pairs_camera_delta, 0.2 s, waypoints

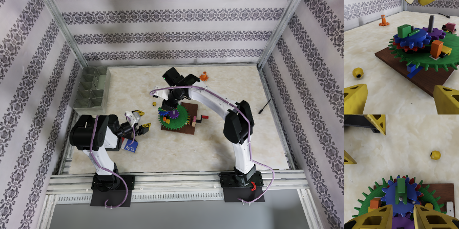R -37 -47 950, -47 34 82, 21 -86 47, 20. L -137 25 993, 82 -39 42, 55 74 -40, 65. Camera 957, -1 -50 -87

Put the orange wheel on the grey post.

R: position x=-2 y=-1 z=-6 rotation rx=-0.3 ry=-0.7 rz=-0.3 grip=-1
